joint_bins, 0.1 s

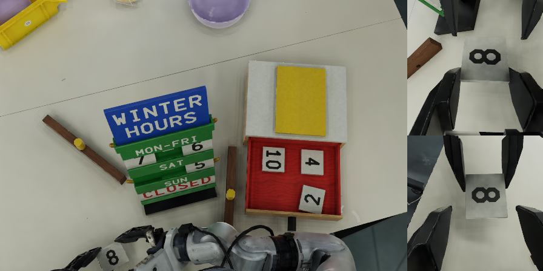R joints -35 -21 60 -33 -15 38 34, 176 120 66, 13 87 -47, 85 14 50, 60. L joints 45 75 12 -28 -7 -21 -21, 176 167 57, 50 -66 -56, -83 -18 -53, 41. Camera 77 9 939, 30 -8 -95, -24 -97 0

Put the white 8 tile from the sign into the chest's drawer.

128 130 129 131 127 127 127 178 128 128 128 128 128 128 128 0
